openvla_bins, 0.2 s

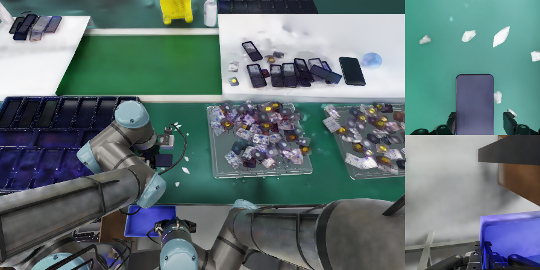R -95 294 723, -16 12 98, -99 -8 -15, 7. L -178 98 792, -1 49 87, -1 87 -49, 66. Camera 763, 0 -46 -89

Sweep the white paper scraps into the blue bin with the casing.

128 128 128 128 128 128 0 128 137 123 128 128 128 195
